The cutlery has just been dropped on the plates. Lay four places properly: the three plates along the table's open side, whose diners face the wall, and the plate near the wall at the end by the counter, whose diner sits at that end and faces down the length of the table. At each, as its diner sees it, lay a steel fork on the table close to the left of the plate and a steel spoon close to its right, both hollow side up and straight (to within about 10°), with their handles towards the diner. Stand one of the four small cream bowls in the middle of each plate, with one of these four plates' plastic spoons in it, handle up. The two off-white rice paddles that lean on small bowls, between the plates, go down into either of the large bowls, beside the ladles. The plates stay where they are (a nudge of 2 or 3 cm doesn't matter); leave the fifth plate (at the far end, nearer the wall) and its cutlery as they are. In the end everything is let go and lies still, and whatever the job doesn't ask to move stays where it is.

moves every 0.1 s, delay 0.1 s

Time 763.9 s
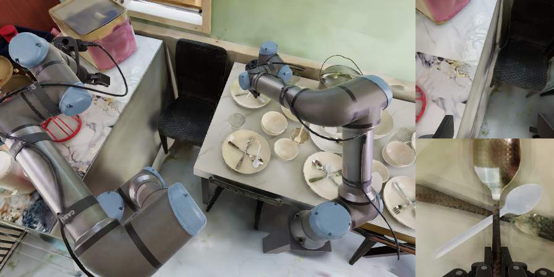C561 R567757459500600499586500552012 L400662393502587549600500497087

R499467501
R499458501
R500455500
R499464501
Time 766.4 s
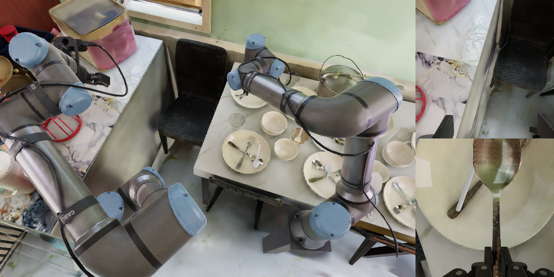C561 R546738446505600501574498433012 L400662393502587549600500497087

R473505481502551499490
R476508483502551499490
R482513486502551499490
R485515490501550499490
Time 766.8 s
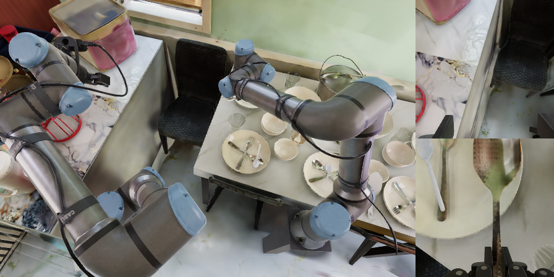C561 R537740440507600500519499402012 L400662393502587549600500497087

R492519494501542499490
R494518496501534499490
R498516498501521499490
R499514499500513499490
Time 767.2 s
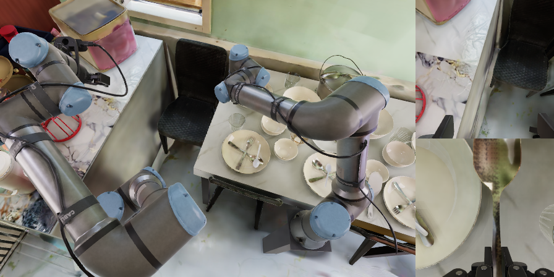C561 R535746438507600498473500404012 L400662393502587549600500497087

R500524500500505499490
R500534500
R500540500
R500536499
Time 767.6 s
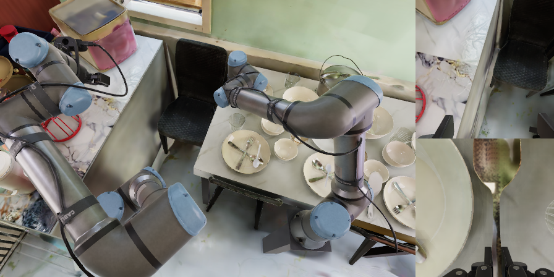C561 R535755438507600498469500405012 L400662393502587549600500497087

R500527499
R500519499
R500509500500500500514
R500505499500500500509
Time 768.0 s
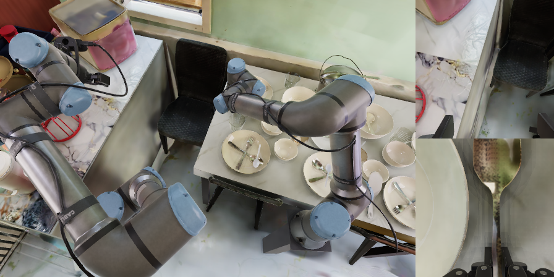C561 R535762438508600498469500405012 L400662393502587549600500497087

R500502500500500500509
hold
hold
hold
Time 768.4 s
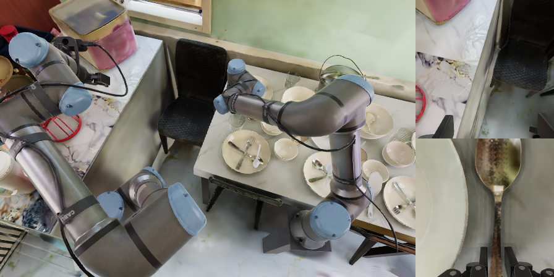C561 R535763438507600498469500405021 L400662393502587549600500497087

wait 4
R500495500
R500489500
R500474499500498500510
R500461500500496501511
R503448506500488502510
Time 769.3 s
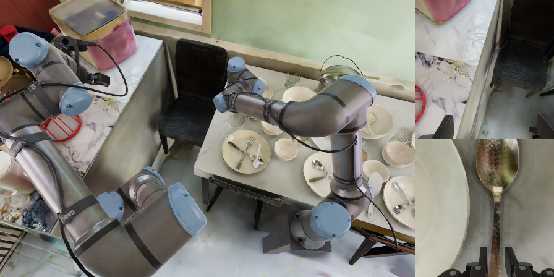C561 R535756438508600498471500404031 L400662393502587549600500497087

R506444512500482503500
R517451527500477503495
R524463538500477503495
R532479552500478503495
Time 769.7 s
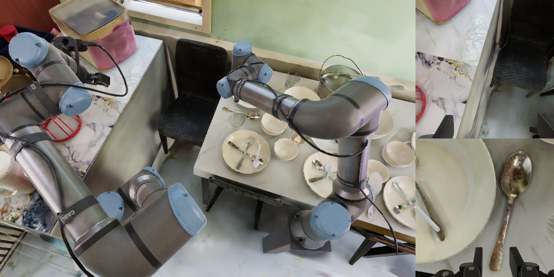C561 R540739446504600499495500400027 L400662393502587549600500497087

R534490557500479503500
R531496551500482503500
R526497541500485502500
R517498525500491501500
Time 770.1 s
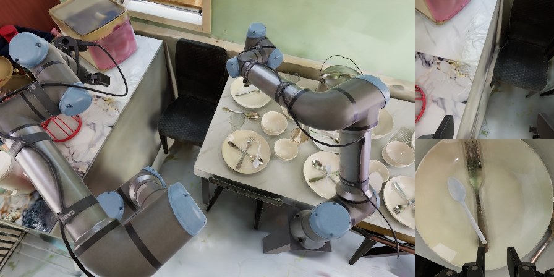C561 R551736464501600500519500402027 L400662393502587549600500497087

R511499517500494501500
R505500506
R502501503
hold
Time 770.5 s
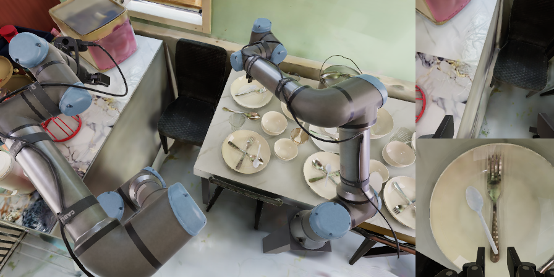C561 R553735468500600501524501403027 L400662393502587549600500497087

hold
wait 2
R504504500
R507507501
R517520503
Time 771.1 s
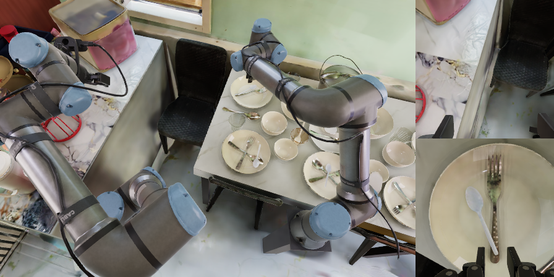C561 R554736468500600500524500403027 L400662393502587549600500497087

R523529504
R524543504
R519549503
R510546502
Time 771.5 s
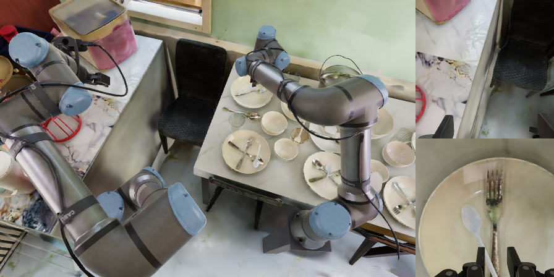C561 R562749470500600501524501403027 L400662393502587549600500497087

R505537500
R500523500
R500517499
R500507499499500500474
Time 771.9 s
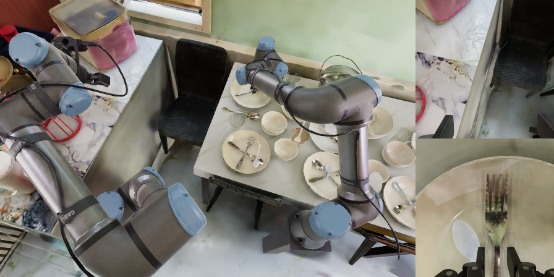C561 R563760470500600500524501403027 L400662393502587549600500497087

R500503499499500500473
R500500499500500500475
R500500500500500500488
R500501500500500499488
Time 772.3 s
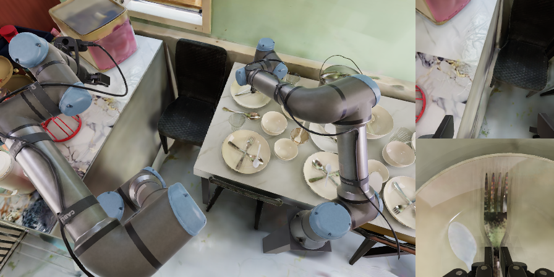C561 R563760470499600500524500403012 L400662393502587549600500497087

R501500499500500499488
hold
hold
hold
